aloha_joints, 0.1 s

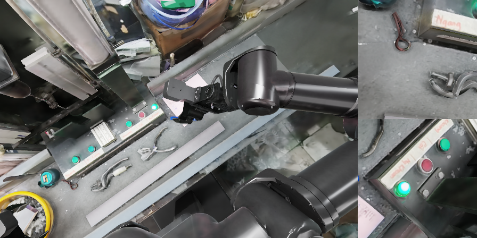R joints 67 -85 -66 -144 -93 58 -5, 321 -236 169, 36 39 -85, 72 -69 -1, 66. L joints 70 72 58 -140 13 42 -69, 279 347 126, 5 -30 -95, -98 -19 0, 107. Camera 192 -151 758, 17 -11 -98, -56 -83 0
[1.215, 1.263, 1.008, -2.450, 0.230, 0.738, -1.209, 1.00, 1.170, -1.492, -1.153, -2.510, -1.628, 1.019, -0.087, 0.61]

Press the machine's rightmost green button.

[1.215, 1.263, 1.008, -2.450, 0.230, 0.738, -1.209, 1.00, 1.091, -1.315, -1.277, -2.597, -1.618, 1.215, 0.058, 0.99]
